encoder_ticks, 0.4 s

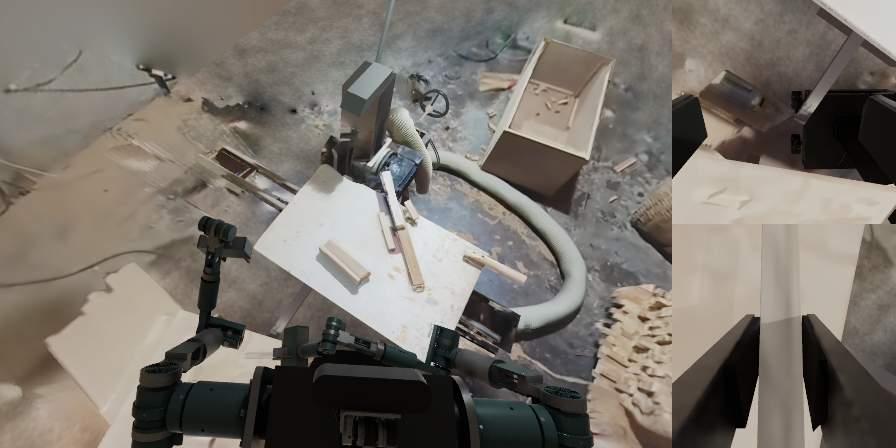R joints -72 110 16 -78 23 65 -18, 136 248 81, -3 62 -78, 100 6 1, 19. L joints -110 -87 102 -115 -10 132 -17, 436 421 183, 3 -2 -100, -1 -100 2, 80. Camera 50 49 1239, 46 2 -89, 6 -100 0
1227,3302,2234,1165,2307,2786,1838,19,794,1056,3209,737,1938,3550,1859,80

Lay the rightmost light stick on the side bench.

1188,3324,2208,1269,2281,2695,1827,0,792,1058,3206,737,1936,3551,1862,80
